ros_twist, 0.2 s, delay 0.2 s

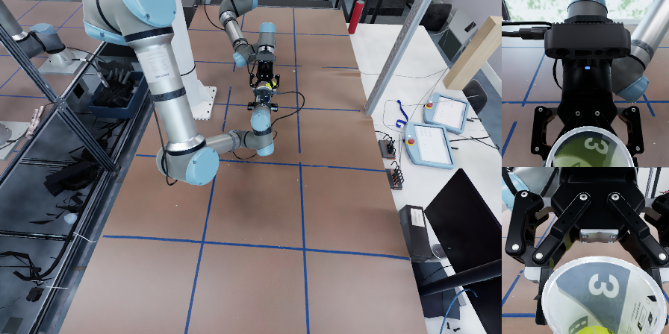R 406 -135 134, 2 88 -47, 100 -2 0, 74. L 405 -142 185, -1 -77 -64, -100 2 0, 75. Camera 411 -1119 998, -4 57 -82, 100 6 0

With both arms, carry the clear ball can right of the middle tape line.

right_twist: {linear: {x: -0.002, y: -0.047, z: 0.024}, angular: {x: 0.00, y: 0.00, z: 0.00}}
right_gripper: {position: 0.088}
left_twist: {linear: {x: -0.001, y: 0.044, z: 0.035}, angular: {x: 0.00, y: 0.00, z: 0.00}}
left_gripper: {position: 0.088}
